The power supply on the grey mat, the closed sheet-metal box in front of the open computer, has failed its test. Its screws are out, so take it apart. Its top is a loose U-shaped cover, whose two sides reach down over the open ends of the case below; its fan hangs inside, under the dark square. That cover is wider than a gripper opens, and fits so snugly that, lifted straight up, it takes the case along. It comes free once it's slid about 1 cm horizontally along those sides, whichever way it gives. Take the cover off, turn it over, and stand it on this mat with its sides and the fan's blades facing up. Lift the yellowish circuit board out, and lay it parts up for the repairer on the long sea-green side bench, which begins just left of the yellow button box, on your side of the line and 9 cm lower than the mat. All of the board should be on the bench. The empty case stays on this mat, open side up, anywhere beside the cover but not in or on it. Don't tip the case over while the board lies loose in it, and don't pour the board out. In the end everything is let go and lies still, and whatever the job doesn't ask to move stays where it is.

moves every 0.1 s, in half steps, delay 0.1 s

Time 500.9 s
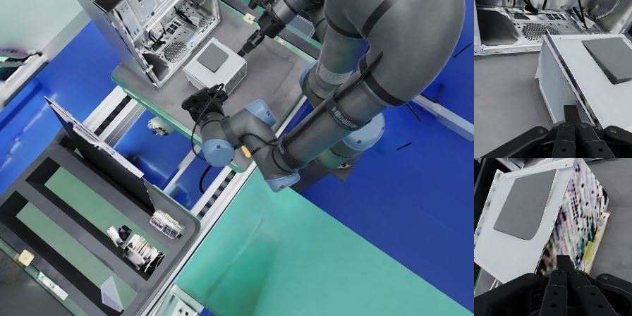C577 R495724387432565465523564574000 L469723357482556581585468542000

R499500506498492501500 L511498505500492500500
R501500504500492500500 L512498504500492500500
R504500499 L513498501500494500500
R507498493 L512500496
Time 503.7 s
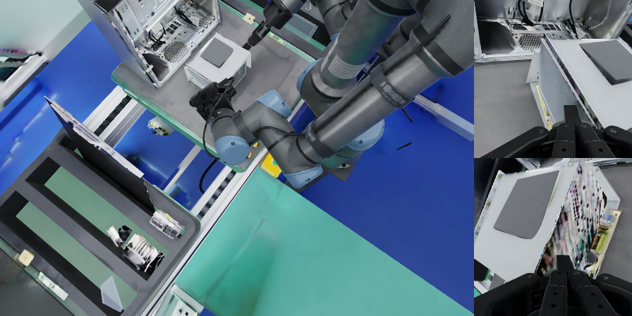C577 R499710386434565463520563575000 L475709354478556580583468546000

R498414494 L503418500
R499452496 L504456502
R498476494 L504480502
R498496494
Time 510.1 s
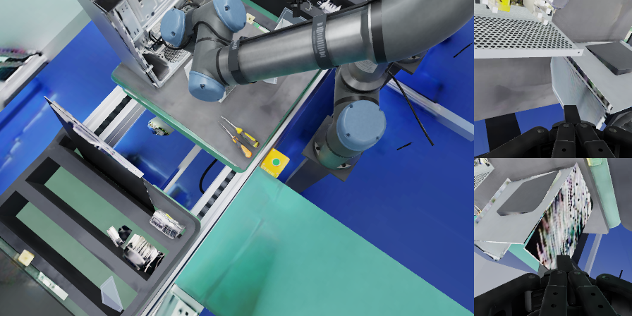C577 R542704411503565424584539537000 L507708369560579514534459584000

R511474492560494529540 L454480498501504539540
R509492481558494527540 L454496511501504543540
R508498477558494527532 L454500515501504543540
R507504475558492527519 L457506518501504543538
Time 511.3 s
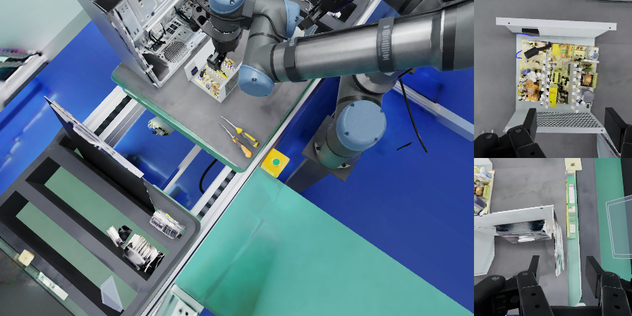C577 R546700401462590520562509578046 L484708376491599514558494581067

R504500485530496515500 L479502508501502519500
R501500492516498508500 L488502504500500510500
R500502497508498504500 L496500501
hold
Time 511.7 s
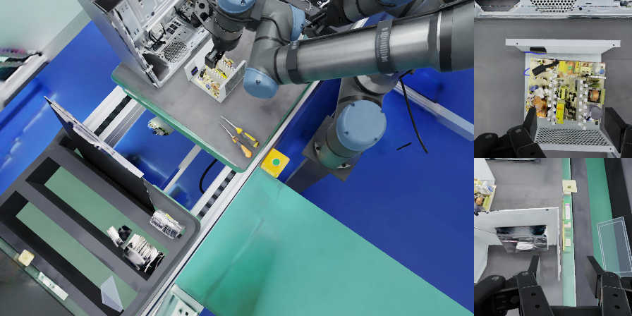C577 R547699398454582534560500580046 L481708377481597514560500580067

hold
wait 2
R492514506 L496518505495504493500
R484526512500496500500 L493536510491508487500
R478536518 L487564516485512479500
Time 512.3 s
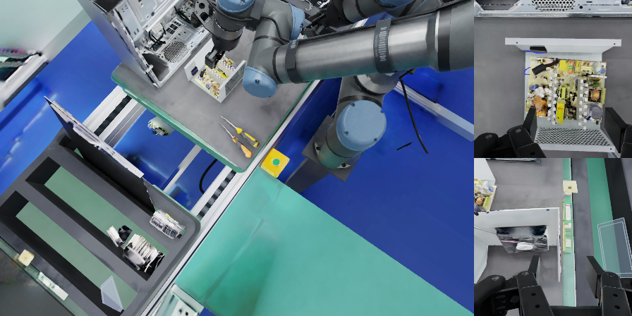C577 R546701399454582534559500581046 L481710377483598513560500580067

R480536517 L487578516482512478500
R482536515 L491588511487508485500
R482534515 L496588505495504493500
R483532514 L500568500
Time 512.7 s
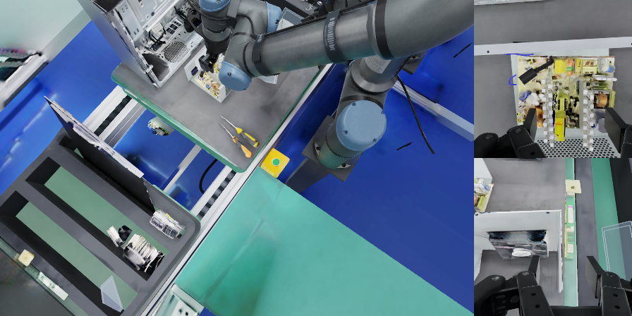C577 R542707402453582533558500582046 L479723380495600505565500576067

R484530512 L501550502
R487526509 L500530500
R487522509 L500528500
R493514507 L500516500
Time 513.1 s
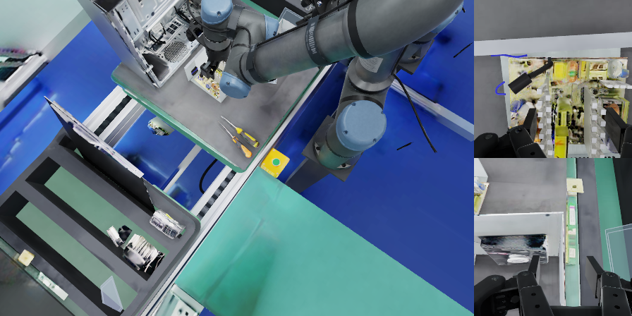C577 R539712403453582533558500582046 L479732380495600505565500576067

R498506504 L500508500
R501500502500500500460 L500500500499500498460
R500500500500500500460 L500500500499500498460
R500500500500500500460 L498500501500500500460
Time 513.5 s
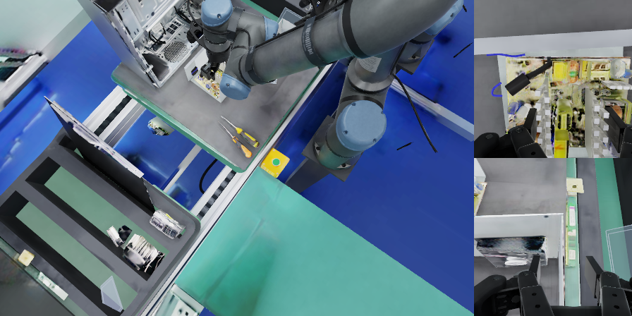C577 R539713404453582533558500582037 L479733380495600505565499576057

R500500500500500500472 L501502502500500500460
R500500500500500500487 L501502502500500500460
R500500500500500500495 L502502499500500500460
hold
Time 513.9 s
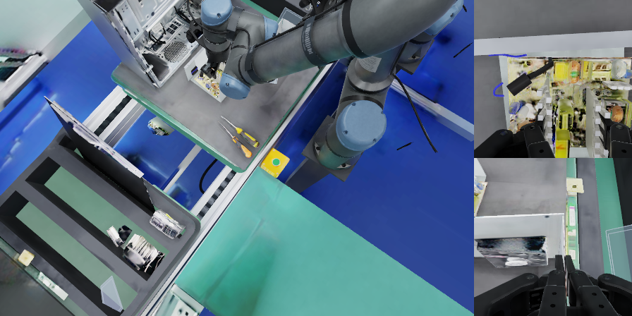C577 R539713404453582533558500582003 L478733380495600505565500576049

hold
L500500500
hold
hold
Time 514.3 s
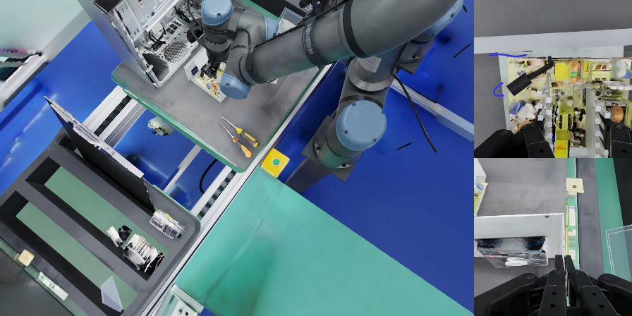C577 R539713404453582533558500582003 L479733380495600505565500576049

hold
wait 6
R500480500494502492498 L497480490500494500490
R502458499488502484498 L493460480500490500490
R502460499480504475498 L467456450500490500490
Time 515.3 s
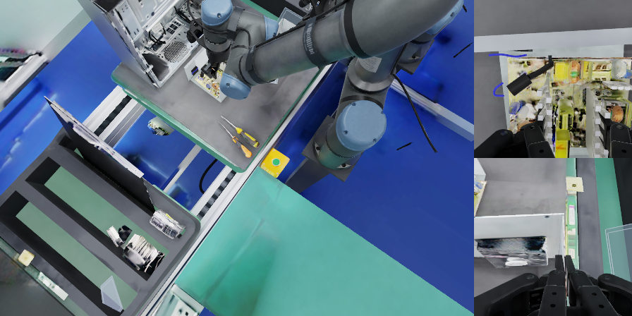C577 R539712404456584532558500581003 L479732379495600505564499577049

R505480497476504470498 L445468429
R505500497473504465498 L426480406
R504502495473504465498 L422482403
R502504496473504465498 L418484399
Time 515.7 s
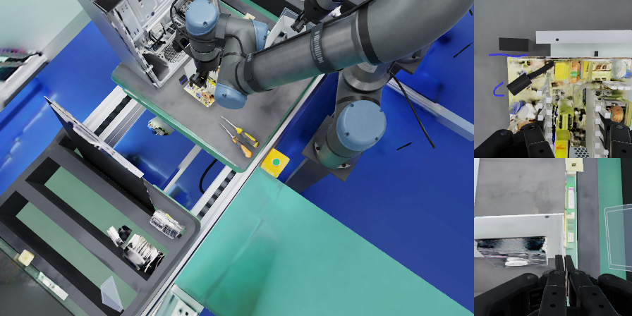C577 R540708403473594520560500580003 L469726366495600504562500579049

R504502495473506465498 L418486399
R504504495473506465498 L426486396
R504506495473506465498 L430486395
R502508496473504465498 L488484386500498500490
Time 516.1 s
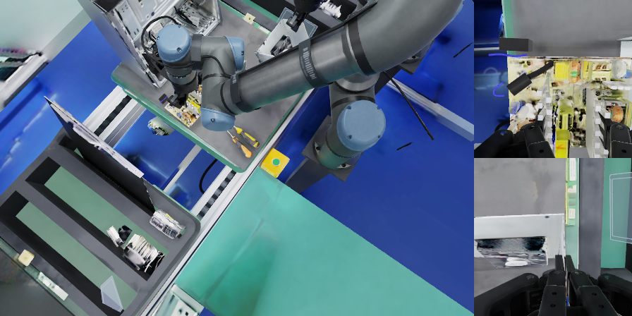C577 R540709402495600503563500578003 L455723347495600505562500579049

R502508496471504466498 L539480382500496500490
R502512496471504466498 L584478377
R499514496471504466498 L585474378500494500490
R498518497471504466498 L590478378
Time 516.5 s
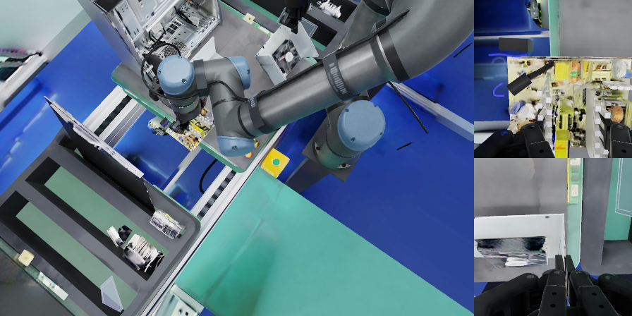C577 R541711402516598486565500576003 L461720326495600504560500580049

R498518497471506466498 L589480380500494500490
R498522497471506466498 L589492380
R497522495470506468498 L589498380
R497524495470504468498 L591510379501498502490
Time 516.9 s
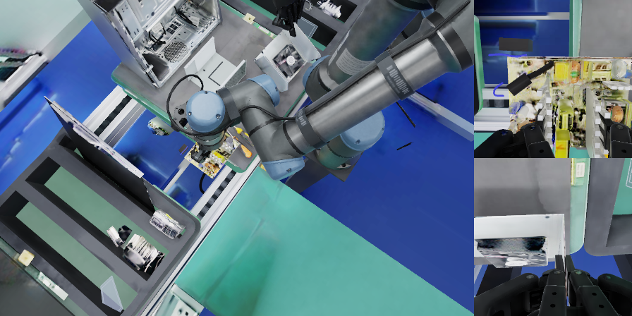C577 R541715401536588468567500574003 L477717304495600504558499582049

R498522497470504468498 L591516379
R495524496470504468498 L589528380
R495526496471506469498 L588536382
R490538497477504475498 L586542383
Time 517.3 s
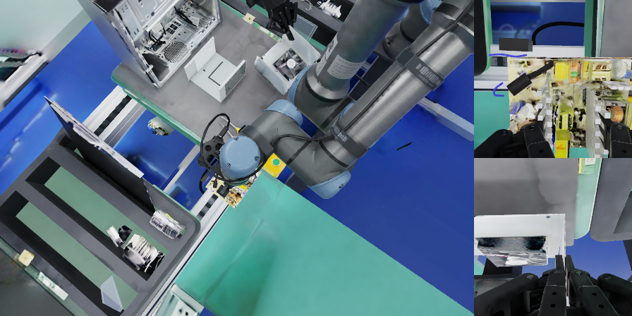C577 R540719400551571451569500572003 L493721282494600505557499582049

R489548498481504479498 L586544383
R490542500489502488498 L580552392
R496528501494502495498 L576560400
R498516501 L554580430
